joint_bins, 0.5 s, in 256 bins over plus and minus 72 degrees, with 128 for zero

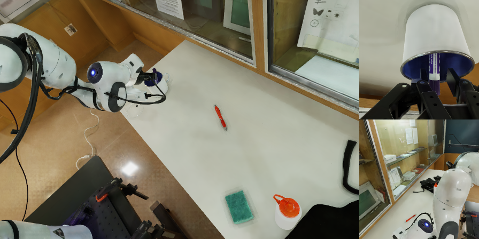R joints 33 51 2 -113 9 204 -7, 613 387 98, 56 32 -77, -50 87 0, 33. Camera 388 -391 714, 18 61 -78, 70 -63 -33

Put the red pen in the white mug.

119 105 122 120 117 88 113 151
